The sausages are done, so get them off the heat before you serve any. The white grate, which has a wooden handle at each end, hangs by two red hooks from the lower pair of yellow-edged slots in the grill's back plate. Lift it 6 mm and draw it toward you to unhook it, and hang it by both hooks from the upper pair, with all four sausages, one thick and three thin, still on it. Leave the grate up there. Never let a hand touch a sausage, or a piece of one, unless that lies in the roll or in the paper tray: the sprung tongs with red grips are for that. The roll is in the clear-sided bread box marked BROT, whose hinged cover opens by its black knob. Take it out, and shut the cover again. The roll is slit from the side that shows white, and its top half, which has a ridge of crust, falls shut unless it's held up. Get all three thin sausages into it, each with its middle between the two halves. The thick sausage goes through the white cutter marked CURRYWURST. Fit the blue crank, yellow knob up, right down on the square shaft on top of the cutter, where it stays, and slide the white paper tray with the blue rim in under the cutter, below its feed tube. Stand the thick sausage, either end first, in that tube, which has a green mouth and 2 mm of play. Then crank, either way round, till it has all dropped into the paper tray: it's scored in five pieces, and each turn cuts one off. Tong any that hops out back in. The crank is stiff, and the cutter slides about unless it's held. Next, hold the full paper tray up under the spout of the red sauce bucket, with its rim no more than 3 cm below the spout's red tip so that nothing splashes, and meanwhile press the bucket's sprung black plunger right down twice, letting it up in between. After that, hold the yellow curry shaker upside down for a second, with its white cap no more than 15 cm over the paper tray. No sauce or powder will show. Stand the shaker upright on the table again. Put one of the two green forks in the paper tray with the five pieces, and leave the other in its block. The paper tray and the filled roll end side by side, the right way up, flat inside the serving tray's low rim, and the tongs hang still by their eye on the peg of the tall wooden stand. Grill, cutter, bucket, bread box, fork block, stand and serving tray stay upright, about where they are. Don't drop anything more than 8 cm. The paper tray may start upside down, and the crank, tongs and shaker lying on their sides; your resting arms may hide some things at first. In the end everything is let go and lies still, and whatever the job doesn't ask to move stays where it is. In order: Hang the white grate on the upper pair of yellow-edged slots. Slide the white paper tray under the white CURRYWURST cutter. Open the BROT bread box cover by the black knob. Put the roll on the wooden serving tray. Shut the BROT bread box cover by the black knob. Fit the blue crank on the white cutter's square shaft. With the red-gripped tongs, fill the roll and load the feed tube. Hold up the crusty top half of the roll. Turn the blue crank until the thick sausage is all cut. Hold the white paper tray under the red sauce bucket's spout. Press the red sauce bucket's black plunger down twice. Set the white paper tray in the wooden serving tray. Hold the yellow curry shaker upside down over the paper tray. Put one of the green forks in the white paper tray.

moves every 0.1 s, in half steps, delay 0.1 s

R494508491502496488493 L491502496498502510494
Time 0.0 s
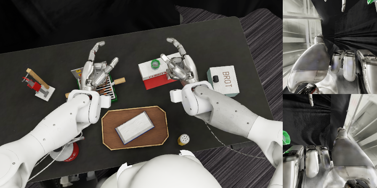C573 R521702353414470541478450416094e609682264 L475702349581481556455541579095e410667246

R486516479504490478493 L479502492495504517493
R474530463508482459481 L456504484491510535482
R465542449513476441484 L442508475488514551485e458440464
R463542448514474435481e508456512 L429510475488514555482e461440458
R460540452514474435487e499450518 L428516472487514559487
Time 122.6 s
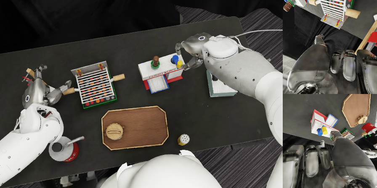C573 R539714350483598497519500402042e582619272 L430711331535570562416494554089e396645225

L639478540496518524500e621366657
L631480539496516522500e628402623
L627496530493518515500
L625510525492520513500
L622522525488524512500
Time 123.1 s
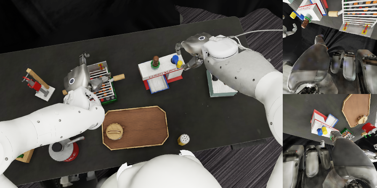C573 R539714350483598497519500402042e582619272 L465709340533579552427486567089e422624256

L620534524483530513500
L600556521477538514500e588508543
L587572516473544515500e587514537
L569564511477540514500
L550560507479534512500
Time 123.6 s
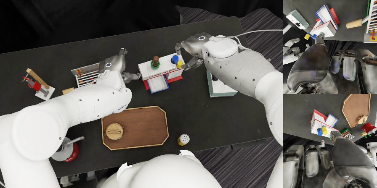C573 R539714350483598497519500402042e582619272 L492722346534591524454493589089e444626268

L530542504486524508500
L518524501491514504500
L508510501495506503500e516502503
L502504498
hold
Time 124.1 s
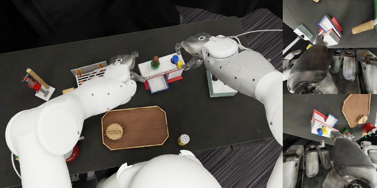C573 R539714350483598497519500402042e582620272 L498730347532594510469500595089e450632271

hold
hold
R500510502 L506514501
R500520502 L512530500
R500530500 L516538499
R502536502 L516540503
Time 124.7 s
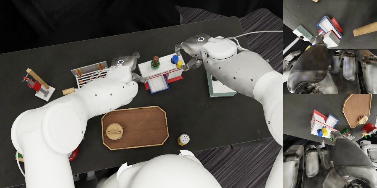C573 R539717351483598497519500402042e582621273 L499734347532594510469500595089e452635272

R502534500 L512532502
R500526500 L508524500
R500520502 L504512501
R500516500
R500508500500500500460 L500500500500500500460
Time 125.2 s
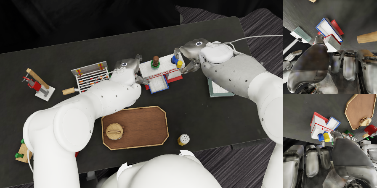C573 R539724351483598497519500402042e581626276 L501740348532594510469500595089e455640273

R502502500500500500460 L500500500500500500460
R502500500500500500486 L500500500500500500460
R500502498500500498488 L500500500500500500460
R500502498500500498488 L500500500500500500460
R500502498500500500488 L500500500500500500460
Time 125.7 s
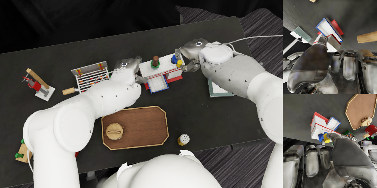C573 R539724351483598498519501402014e581626276 L501740348532594510469500595059e455640273

R502502500
hold
hold
hold
R510500502
R517500505
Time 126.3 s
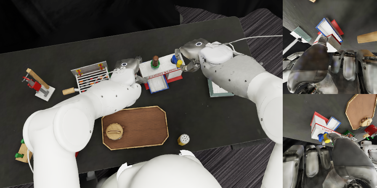C573 R540724351483598498519501402014e581626276 L501740348532594510469500595059e455640273

R529500518
R538500527
R526500544
R514500556
R492500555
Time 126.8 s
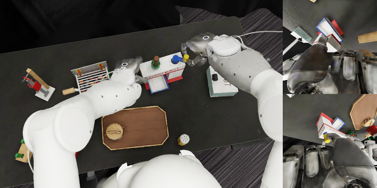C573 R546725359483598497519500402014e582631278 L502740348532594510469500595059e455640273

R475500556
R457500543
R446498529
R441498509
R436498494
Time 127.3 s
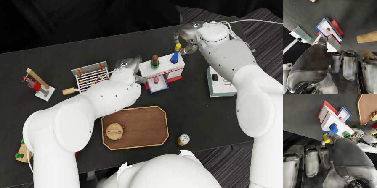C573 R538725369484599497519500402014e574640282 L501740348532594510469500595059e455640273

R442498473
R451498456
R473498448
R488498443e529460487
R508496445e541464485
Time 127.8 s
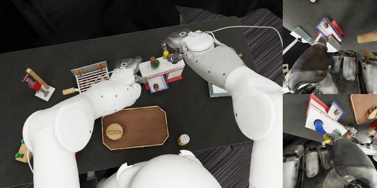C573 R526725360484599498519501402014e572634280 L501740348532594510469500595059e455640273

R526496448
R540496461
R550498473
R552500491
R555500508
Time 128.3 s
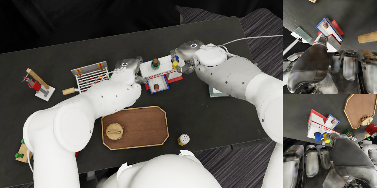C573 R536724350483599498519501402014e582627276 L502740348532594510470500595059e455640273

R552500528
R543500543
R525500553
R509500559
R488502555
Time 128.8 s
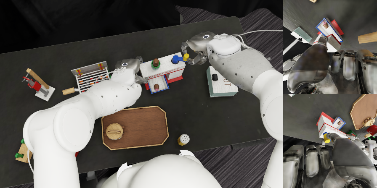C573 R546725359483598497519500402014e584632278 L502740348532594510469500595059e455640273

R472500554
R454500538
R444500526
R440498505
R437498488
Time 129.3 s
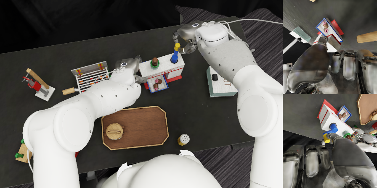C573 R537725370484599497519500402014e575641282 L501740348532594510469500595059e455640273

R445498467
R455498455
R477498447
R493496442
R513496443e540464483
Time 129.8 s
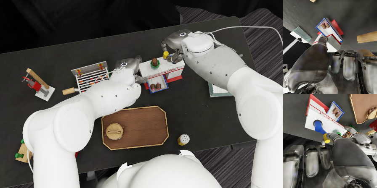C573 R526725359483599498519501402014e574634280 L501740348532594510469500595059e455640273

R528498448e546470482
R543498465
R551498477
R554500496
R555500510
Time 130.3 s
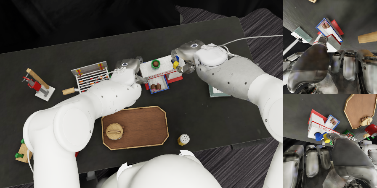C573 R537724350483598498519501402014e584628276 L502740348532594510470500595059e455640273

R549500532
R540500546
R520500555
R505500560
R483500556
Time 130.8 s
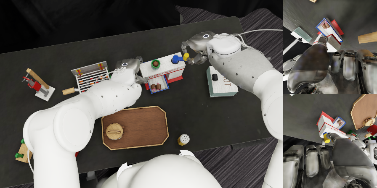C573 R546725360483598497519500402014e585633278 L502740348532594510469500595059e455640273

R466502551
R451500536
R441500520
R453498503
R465498489
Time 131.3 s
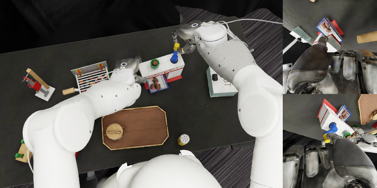C573 R536725370484599497519501402014e576642282 L501740348532594510469500595059e455640273

R481498490
R491498494
R496498497
R496498499
R496500499
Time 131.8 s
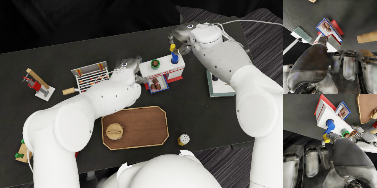C573 R533725369483599498519501402014e575641282 L501740348532594510470500595059e455640273

R496500497
R496498497
hold
hold
hold
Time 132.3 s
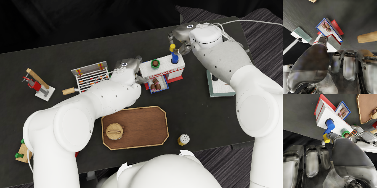C573 R533725368483599498519501402014e574641282 L502740348532594510470500595059e455640273

R491500496
R481500490
R469500480
R462500473
R473498458
R484498444
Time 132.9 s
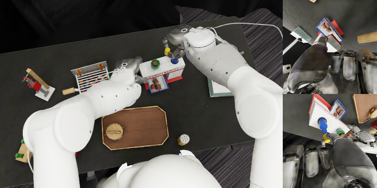C573 R527725363484599497519500402014e574637281 L502740348532594510469500595059e455640273

R508496447
R522498447
R538498460
R550498471
R555498490
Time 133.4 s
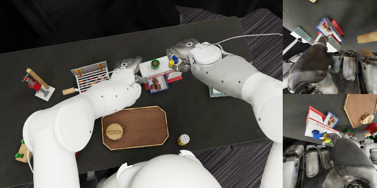C573 R533724350483599498519501402014e581628277 L502740348532594510469500595059e455640273

R558500505
R552502526e526518501
R545502541
R529502554
R513500561
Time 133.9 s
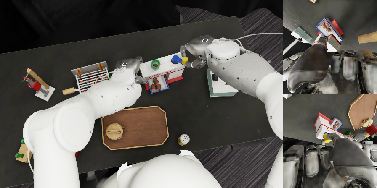C573 R545724356483598497520501402014e587631277 L502740348532594510469500595059e455640273

R489500557
R474502552
R458500541
R446500529
R439498509
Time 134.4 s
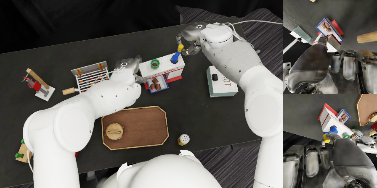C573 R540725369483599497519500402014e579641281 L501740348532594510469500595059e455640273

R439500491
R446498472
R457498457
R477498447
R491498441
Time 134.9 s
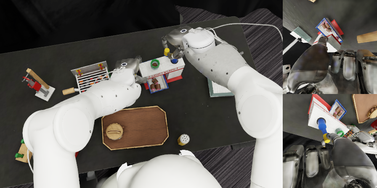C573 R527725362483599497519501402014e575637281 L501740348532594510469500595059e455640273

R512498445
R528496450
R543498465
R551498477
R556500494
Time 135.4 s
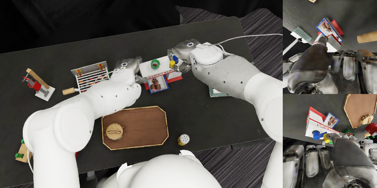C573 R534724350483599498519501402014e583629277 L502740348532594510470500595059e455640273

R557500511
R551500532
R542502547
R524502555
R507502558
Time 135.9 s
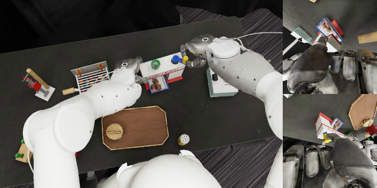C573 R545724357482598497520501402014e586632277 L502740348532594510469500595059e455640273

R485500556
R470500553
R454500538
R443500524
R440498503
